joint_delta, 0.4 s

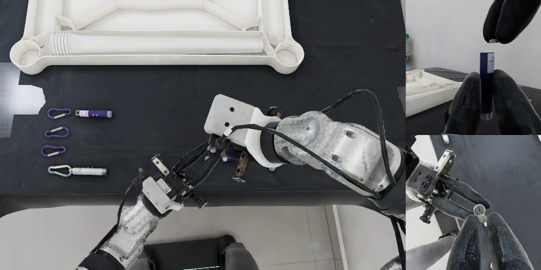R joints -88 -72 47 -21 79 70 20, 277 -68 176, 22 52 -82, 91 -41 -1, 7. L joints -31 17 -42 22 -29 -45 -18, 277 -49 132, 55 -76 35, -81 -58 1, 12. Camera 149 -8 719, 26 -5 -96, -11 -99 3

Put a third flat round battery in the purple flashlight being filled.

R497517505503496500489496 L500500500500500500500488
